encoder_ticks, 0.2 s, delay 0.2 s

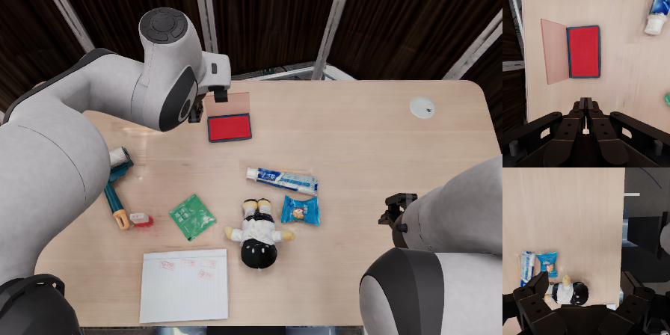R joints 0 -41 -1 -153 0 112 46, 330 -248 324, 0 1 -100, -100 2 0, 85. L joints -5 26 -8 -103 9 139 22, 677 109 191, 18 0 -98, -98 -8 -18, 2. Camera 245 -23 901, 37 0 -93, 1 -100 0
2053,1581,2042,306,2053,3323,2573,85,1994,2339,1953,872,2150,3624,2299,2

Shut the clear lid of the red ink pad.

2053,1581,2042,306,2053,3323,2573,85,1927,2634,1993,1264,2182,3557,2253,0
